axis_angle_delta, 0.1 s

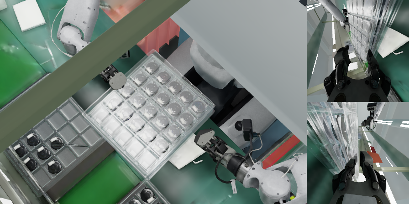R 295 -131 99, -7 100 -3, 0 3 100, 8. L 247 184 149, 7 -93 -37, -2 37 -93, 50. Camera 515 257 1150, -23 -25 -94, -73 68 0

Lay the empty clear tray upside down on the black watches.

right position: -0.2 0.1 -0.3; rotation: 0.55 0.15 0.82 0.3; gripper: 0.0
left position: 0.0 0.0 0.0; rotation: 0.74 0.55 0.38 0.1; gripper: 5.0
